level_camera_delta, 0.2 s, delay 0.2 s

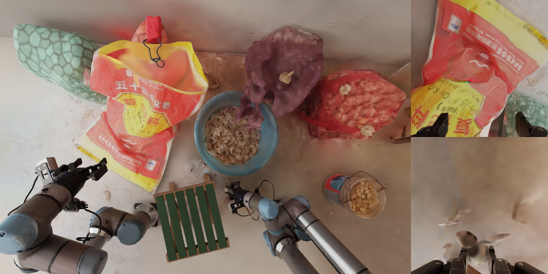R 146 1008 -259, -47 88 4, -9 0 -100, 29. L -414 657 -55, 0 88 48, -100 0 0, 87. Camera 1095, 1 100 5, 100 -1 0

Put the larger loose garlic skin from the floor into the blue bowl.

R515453508500507499472
